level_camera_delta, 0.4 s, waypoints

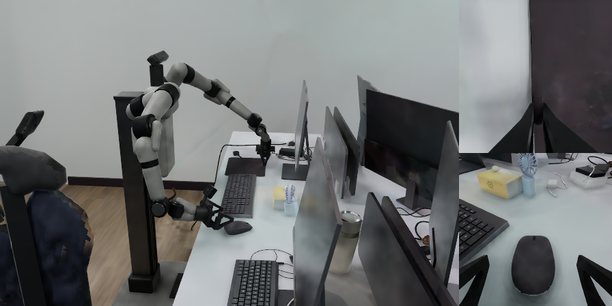R -15 742 1359, 86 28 43, 45 -1 -89, 89. L 190 804 2040, -2 100 1, -99 -2 10, 9. Camera 822, 0 34 94, 100 0 0

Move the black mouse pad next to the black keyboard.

R500500500500500500501 L503500497501502497491
